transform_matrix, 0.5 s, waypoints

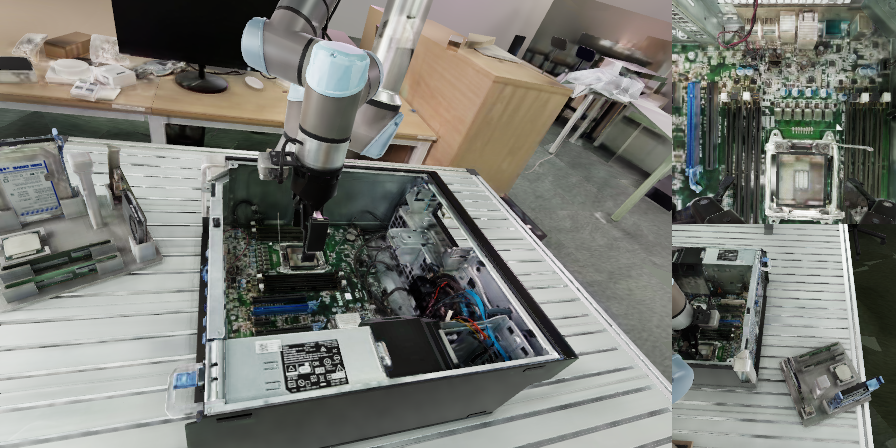R 347 -73 76, 6 0 -100, -100 1 -6, 87. Camera 769 -226 506, -69 34 -63, 25 94 23
matrix: -0.014 -0.998 0.055 0.347 -1.000 0.014 0.000 -0.073 -0.001 -0.055 -0.998 0.076; gripper: 0.087

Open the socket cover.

matrix: -0.005 -0.998 0.056 0.358 -1.000 0.005 -0.001 -0.073 0.001 -0.056 -0.998 0.074
